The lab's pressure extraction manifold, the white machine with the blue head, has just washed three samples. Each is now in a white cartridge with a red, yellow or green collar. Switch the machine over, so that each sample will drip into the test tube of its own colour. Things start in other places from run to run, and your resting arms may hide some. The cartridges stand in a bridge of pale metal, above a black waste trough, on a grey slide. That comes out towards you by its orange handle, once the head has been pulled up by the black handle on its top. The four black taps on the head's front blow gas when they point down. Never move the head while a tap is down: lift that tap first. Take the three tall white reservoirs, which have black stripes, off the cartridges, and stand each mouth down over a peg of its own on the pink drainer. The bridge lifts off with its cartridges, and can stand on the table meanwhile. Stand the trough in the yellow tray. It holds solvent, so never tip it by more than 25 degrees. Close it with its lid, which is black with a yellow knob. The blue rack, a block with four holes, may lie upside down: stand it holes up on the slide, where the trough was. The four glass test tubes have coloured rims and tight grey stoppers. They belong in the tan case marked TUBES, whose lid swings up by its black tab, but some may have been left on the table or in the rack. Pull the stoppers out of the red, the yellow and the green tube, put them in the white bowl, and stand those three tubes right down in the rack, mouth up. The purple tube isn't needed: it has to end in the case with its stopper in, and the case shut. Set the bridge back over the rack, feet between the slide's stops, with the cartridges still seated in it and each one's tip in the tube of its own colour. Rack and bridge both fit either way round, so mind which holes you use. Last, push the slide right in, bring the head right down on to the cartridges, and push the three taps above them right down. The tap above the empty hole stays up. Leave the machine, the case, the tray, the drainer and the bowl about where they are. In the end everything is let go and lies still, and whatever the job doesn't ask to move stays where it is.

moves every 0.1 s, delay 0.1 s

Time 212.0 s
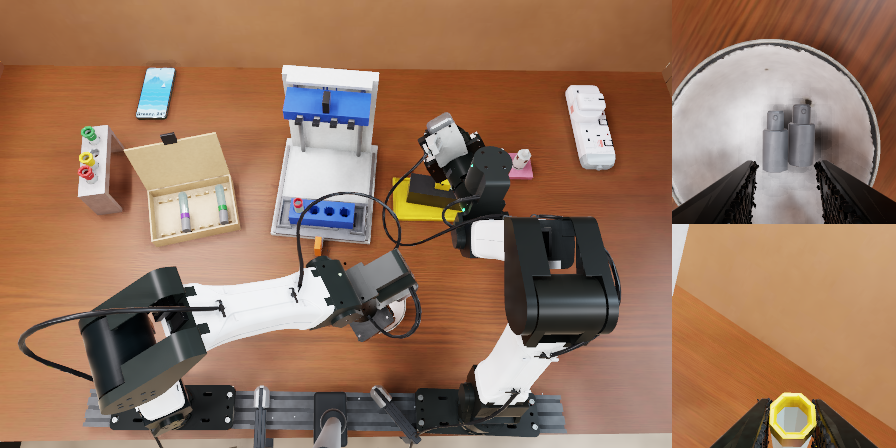C566 R547676382477516596584453528017 L516700307529594518556499417028

R476477496502488497490 L450482556502471499500
R457478487499478496490 L440492554501468500500
R444482481496471496490 L436493552501467500500
R436487474494466498490 L432492546501466499500
R432488468493463499490 L430491543502466499500
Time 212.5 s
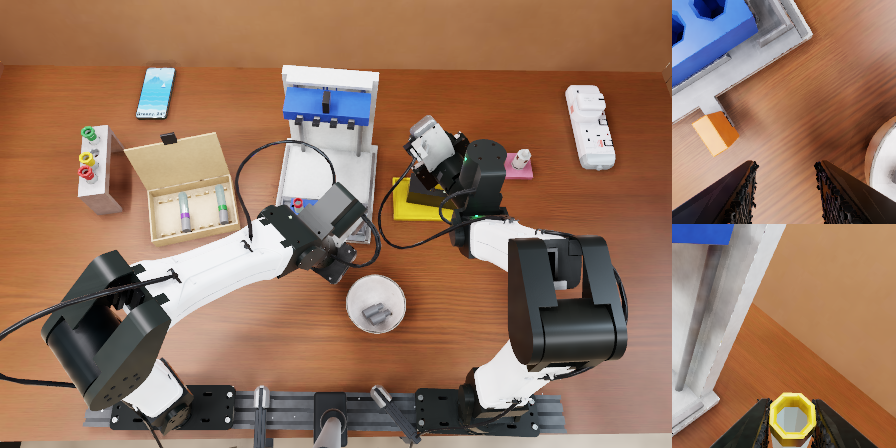C566 R533676376456529585573457553017 L496698329519594527584499445028

R431495465491461501490 L427492536502466499500
R430501465489460503490 L425492532502465500500
R431501468489460505490 L422493524502465500500
R431501470489460507490 L421492520502465500500
R436505473489463508490 L426493515503468500500
